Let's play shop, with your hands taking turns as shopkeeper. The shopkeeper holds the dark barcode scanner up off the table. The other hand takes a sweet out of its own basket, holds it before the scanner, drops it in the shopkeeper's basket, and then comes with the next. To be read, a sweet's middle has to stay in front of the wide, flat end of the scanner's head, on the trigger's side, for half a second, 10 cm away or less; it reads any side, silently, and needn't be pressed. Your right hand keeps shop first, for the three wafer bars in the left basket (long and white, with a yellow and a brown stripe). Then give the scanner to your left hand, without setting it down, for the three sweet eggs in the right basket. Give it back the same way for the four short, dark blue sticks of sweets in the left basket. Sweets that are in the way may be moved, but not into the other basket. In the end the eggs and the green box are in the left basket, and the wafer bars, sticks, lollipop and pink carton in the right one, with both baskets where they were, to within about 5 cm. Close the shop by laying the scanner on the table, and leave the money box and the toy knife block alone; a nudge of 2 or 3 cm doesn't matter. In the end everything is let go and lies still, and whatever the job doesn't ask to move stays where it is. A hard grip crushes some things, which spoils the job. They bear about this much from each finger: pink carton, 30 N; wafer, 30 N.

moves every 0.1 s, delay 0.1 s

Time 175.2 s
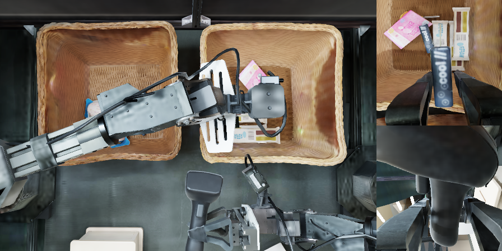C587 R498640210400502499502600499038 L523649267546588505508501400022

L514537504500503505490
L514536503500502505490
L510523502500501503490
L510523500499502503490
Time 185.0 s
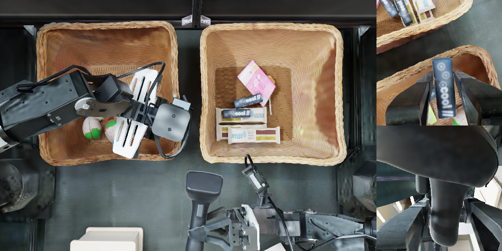C587 R498640210400502499502600499038 L491646259549586486473499404023

L540435474504492486490
L540435475504491486490
L536441478504492487490
L532449481503493489490
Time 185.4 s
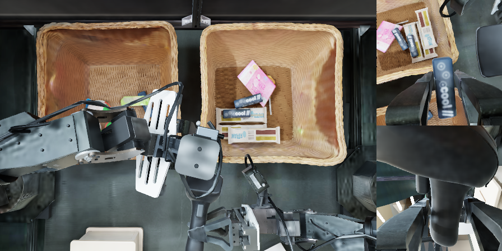C587 R498640210400502499502600499038 L505627248560580495484505401023

L523461488503494492490
L517469494502495493490
L509478501502497495490
L504485503501498496490
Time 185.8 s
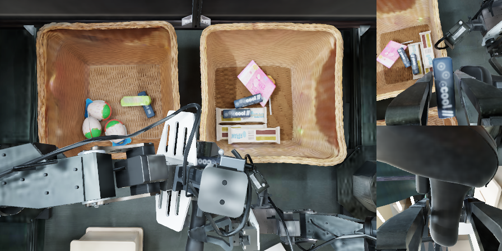C587 R498640210400502499502600499038 L513618243565576499490508401023

L501488505501499497490
L501488504501499497490
L501488505501499497490
L501488504501499497490
L500491504
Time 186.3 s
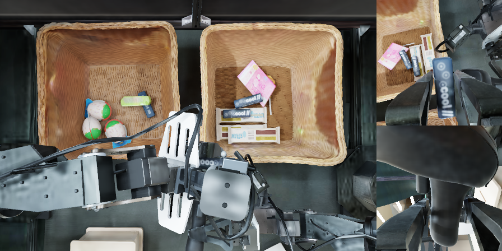C587 R498640210400502499502600499038 L513617243566575500490509401023

L500493503
L499496503
L499497502
L499498502
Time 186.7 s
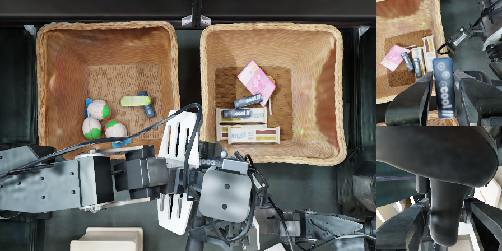C587 R498640210400502499502600499038 L514615243567574501490509401023

L499498502
L499498502
L499498501
hold
hold
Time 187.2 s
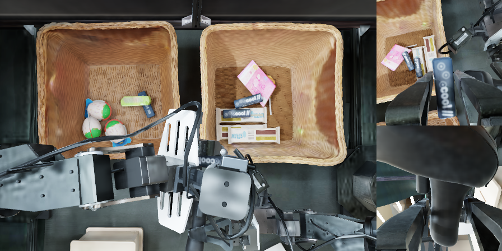C587 R498640210400502499502600499038 L513615243567574501491509401023

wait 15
L504508508500499502490
L509516517499499503490
L514526526498498506490
L516531531499498507490
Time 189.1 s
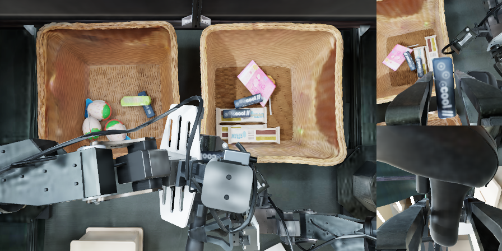C587 R498640210400502499502600499038 L515617246566575501492509401022

L514530528499499507490
L514529528499499507490
L515530528498499507490
L516532530498498507490
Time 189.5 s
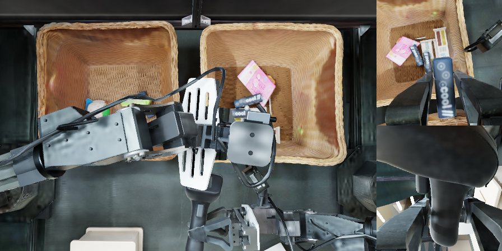C587 R498640210400502499502600499038 L519626256560580501493507400022

L511523520499499505490
L510523518499499505490
L513527519499499506490
L513532523499499507490
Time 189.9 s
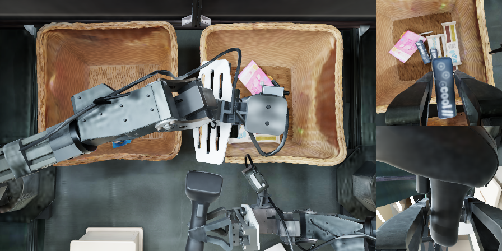C587 R498640210400502499502600499038 L523634264555583501495505400022

L512536520499499507490
L512540514499499507490
L511539509499499507490
L510539502499499507490
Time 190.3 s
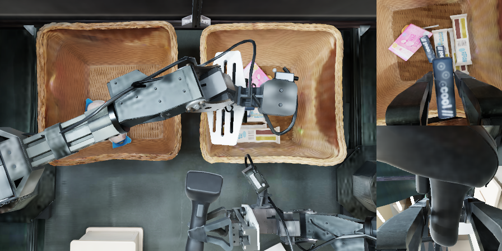C587 R498640210400502499502600499038 L527646270548588501496503400022

L509540497499498507490
L509542493499498507490
L510542489499500506490
L511542487499500506490
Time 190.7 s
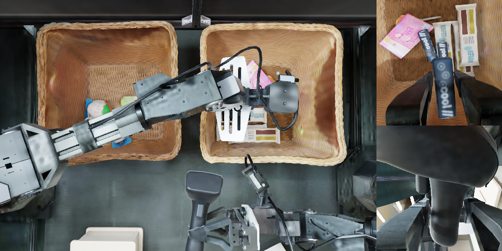C587 R498640210400502499502600499038 L529659270541591501499502400022

L509542488499500506490
L508542489499499505490
L507540491500499505490
L505533492500500504490
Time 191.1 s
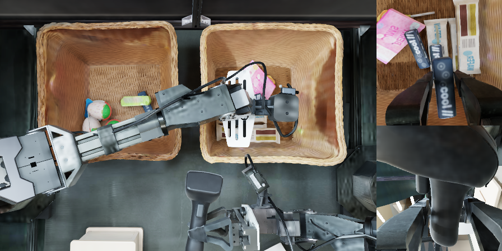C587 R498640210400502499502600499038 L532673267536593501500501400022

L502525493
L501513495499501501518
L499506497499501501518
L495494499500500502514
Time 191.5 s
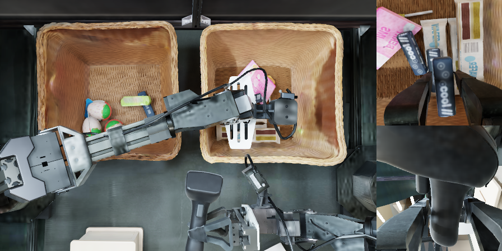C587 R498640210400502499502600499038 L533679266534594501500501400037

L491483501
L484466506
L478449510500499500500
L469440517500498500500
